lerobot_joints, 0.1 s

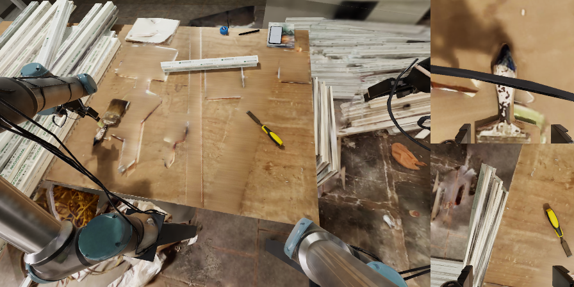R joints 64 -103 110 -111 -77 -39, 487 -377 405, 30 9 -95, -25 97 2, 87. L joints 120 -58 98 -130 -90 39, 470 780 114, 0 0 -100, 14 99 0, 87. Camera 73 8 859, 41 14 -90, 16 -98 -8
{"right_j1.pos": 63.8, "right_j2.pos": -103.1, "right_j3.pos": 110.4, "right_j4.pos": -110.7, "right_j5.pos": -77.4, "right_j6.pos": -38.9, "right_grip.pos": 100, "left_j1.pos": 120.4, "left_j2.pos": -58.3, "left_j3.pos": 98.1, "left_j4.pos": -129.7, "left_j5.pos": -90.0, "left_j6.pos": 38.7, "left_grip.pos": 99}

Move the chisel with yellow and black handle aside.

{"right_j1.pos": 75.0, "right_j2.pos": -88.4, "right_j3.pos": 109.9, "right_j4.pos": -120.6, "right_j5.pos": -81.6, "right_j6.pos": -37.8, "right_grip.pos": 100, "left_j1.pos": 120.4, "left_j2.pos": -58.3, "left_j3.pos": 98.1, "left_j4.pos": -129.7, "left_j5.pos": -90.0, "left_j6.pos": 38.7, "left_grip.pos": 100}
